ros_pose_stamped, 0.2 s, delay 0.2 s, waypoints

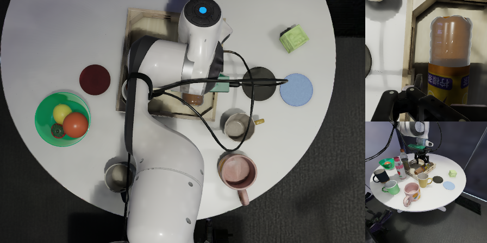R 729 -70 79, -15 0 -99, 1 100 0, 88. Camera 539 -33 1078, 5 -1 -100, 2 -100 1
pose: {position: {x: 0.7289, y: -0.0700, z: 0.0786}, orientation: {x: -0.007, y: -0.997, z: -0.002, w: 0.075}}
gripper: {position: 0.0882}

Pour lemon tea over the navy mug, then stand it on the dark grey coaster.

pose: {position: {x: 0.7350, y: -0.0692, z: 0.0676}, orientation: {x: -0.008, y: -0.997, z: -0.003, w: 0.071}}
gripper: {position: 0.0880}
